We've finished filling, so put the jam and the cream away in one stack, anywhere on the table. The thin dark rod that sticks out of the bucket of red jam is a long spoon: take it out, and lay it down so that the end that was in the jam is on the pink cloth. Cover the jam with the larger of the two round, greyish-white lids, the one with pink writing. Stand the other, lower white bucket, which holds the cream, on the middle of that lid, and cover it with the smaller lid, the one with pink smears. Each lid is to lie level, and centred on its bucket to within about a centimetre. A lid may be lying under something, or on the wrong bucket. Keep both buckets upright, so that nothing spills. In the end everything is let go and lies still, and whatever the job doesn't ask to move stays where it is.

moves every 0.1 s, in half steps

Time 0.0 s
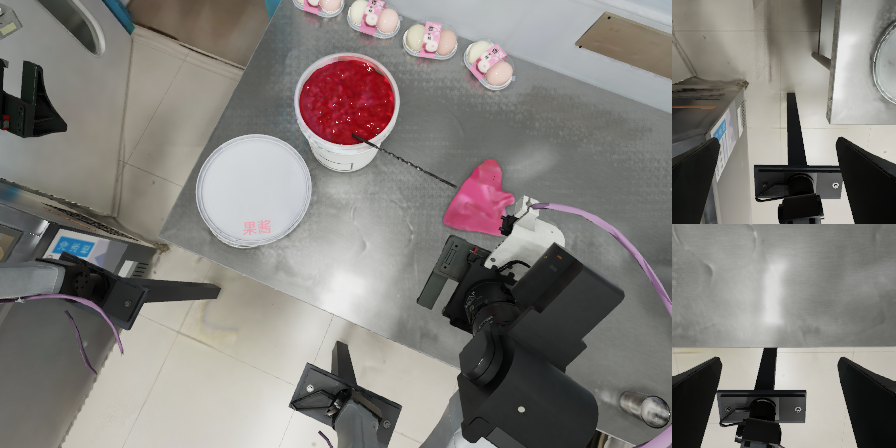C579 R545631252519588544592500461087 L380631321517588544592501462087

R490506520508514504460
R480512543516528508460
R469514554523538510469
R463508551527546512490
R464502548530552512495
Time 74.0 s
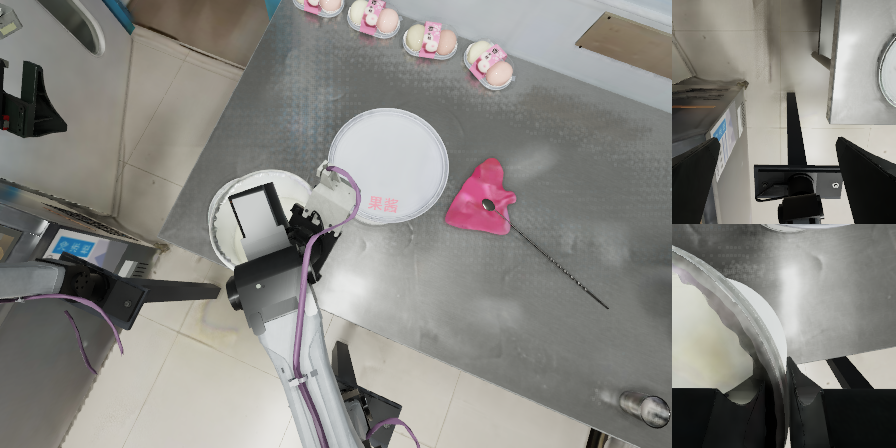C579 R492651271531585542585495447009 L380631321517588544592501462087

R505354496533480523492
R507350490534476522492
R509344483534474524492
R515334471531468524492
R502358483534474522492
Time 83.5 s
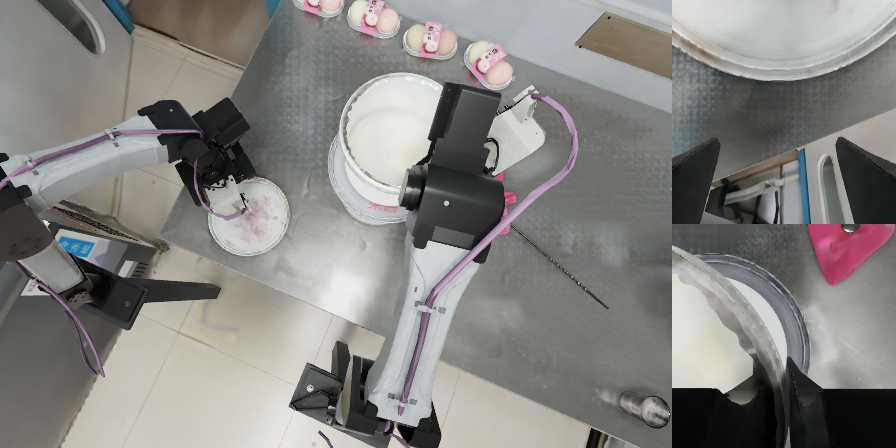C579 R541634297544579543560510420009 L433692319502600497414500450087

R498494497
R500494497
R500496497
R500496497
R500496497
hold
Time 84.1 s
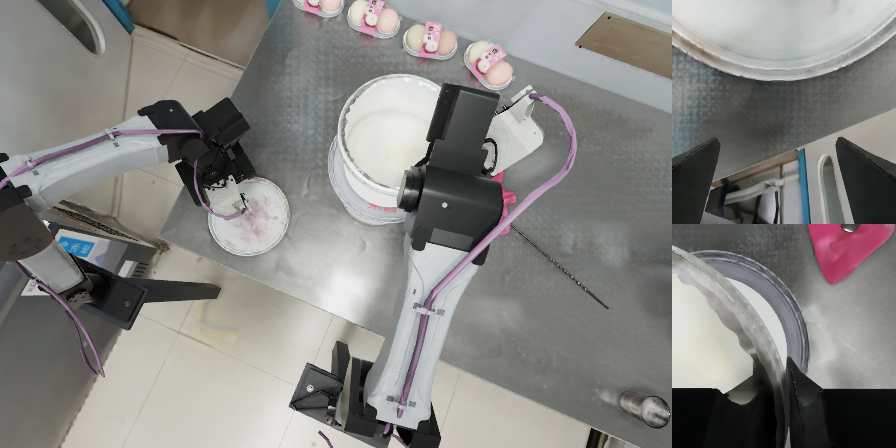C579 R541634296544579543560509421009 L433692319502600497414500450087

hold
hold
R500498500503500500538
R500498500503502500538
R499512496493500500526
R506562505476498501500
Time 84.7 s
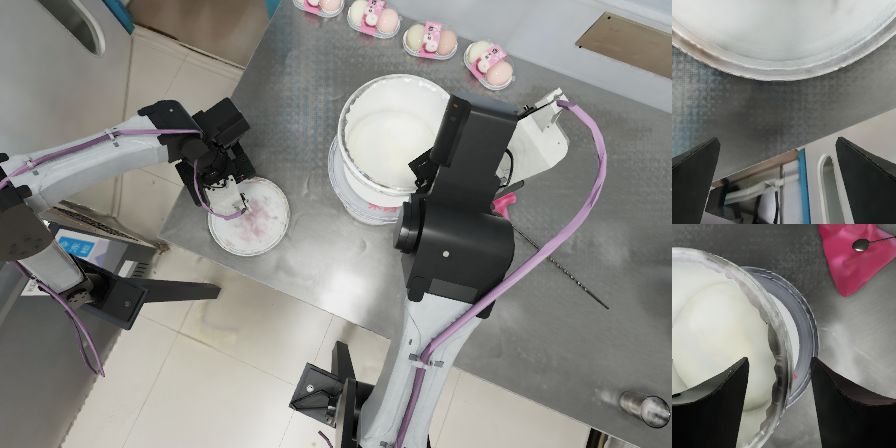C579 R540622294545571554559521422046 L433692319502600497414500450087

R509592518467498503500
R510586520471498502500
R508566514477498500500
R506538508486498498500
R504516502493498498500
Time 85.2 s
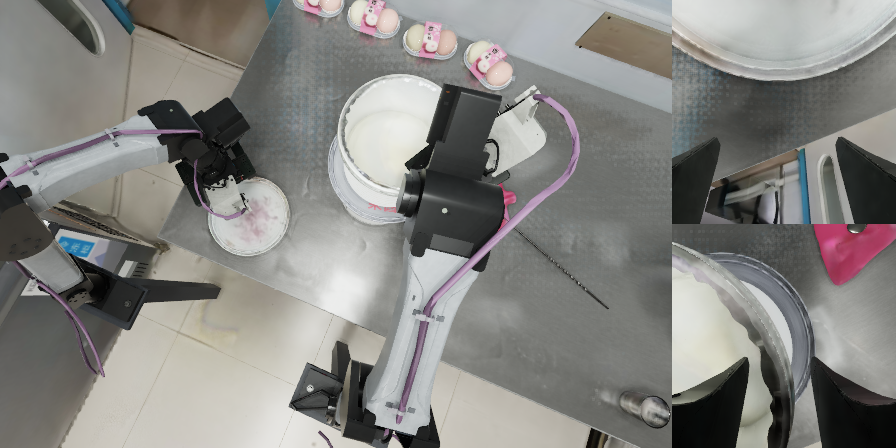C579 R540632297543578545560513421046 L433692319502600497414500450087

R504506499
R504504499
R503502500
R503502500
hold
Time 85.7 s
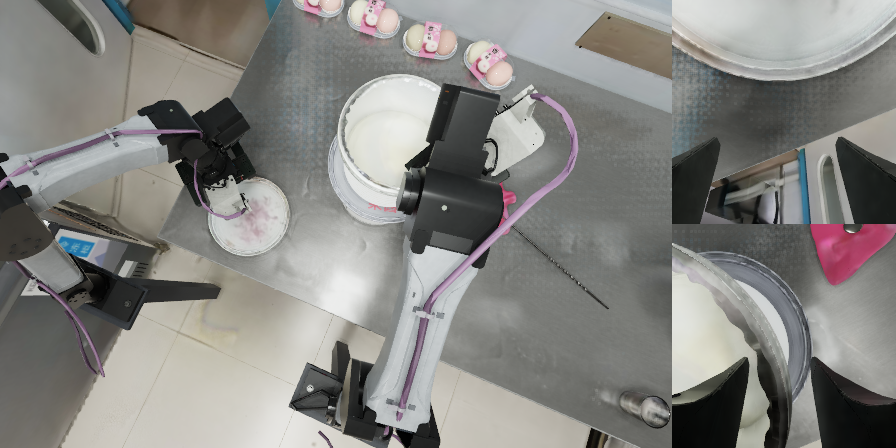C579 R541633296544579544560511421046 L433692319502600497414500450087

hold
hold
hold
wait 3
R492476493506500495540 L503528498
R485456484511500491540 L508558494500502500500
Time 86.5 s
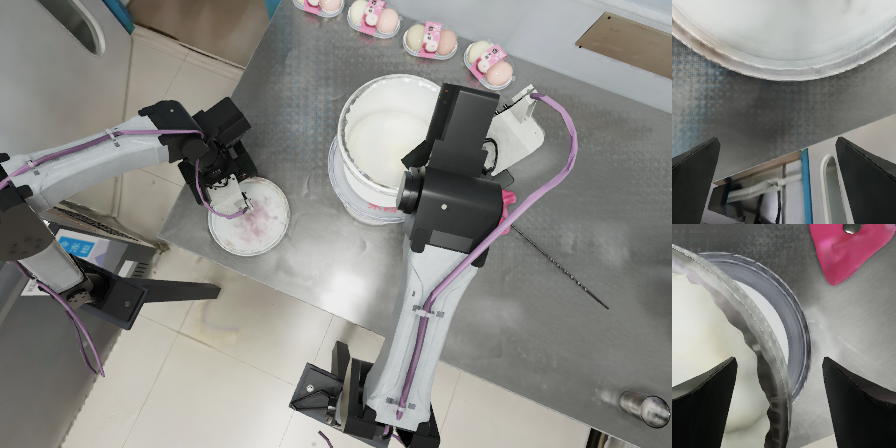C579 R540633297544578544560510421075 L436693321505600499414504450087

R480446480513500490523 L499572486
R476422468519502485500 L484572472493502510500
R474404459524502482500 L482558473494502509500
R471394446524502482500 L488538469495500506500
R474396437522502483500 L491528462495498506500
